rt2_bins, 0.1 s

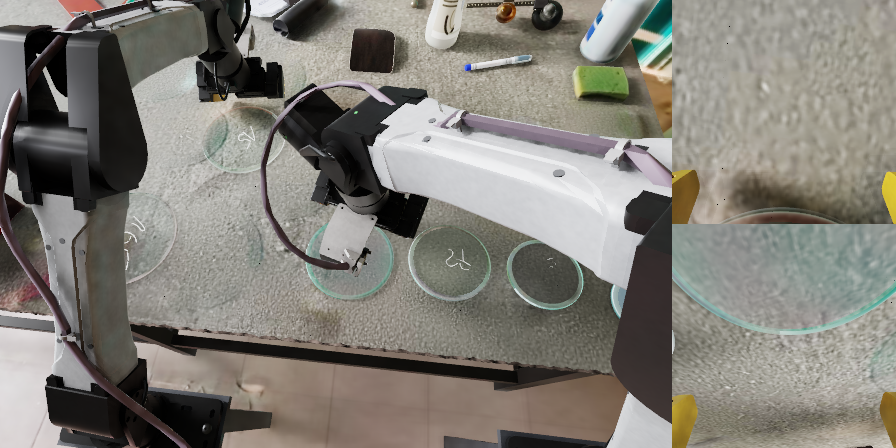R 312 9 63, 32 -8 -94, 29 96 2, 94. L 560 259 22, 42 5 -91, 13 -99 0, 93. Camera 30 8 556, 45 9 -89, 11 -99 -4

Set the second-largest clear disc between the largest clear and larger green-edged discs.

0 124 118 129 129 129 114 1 128 128 128 128 128 128 1
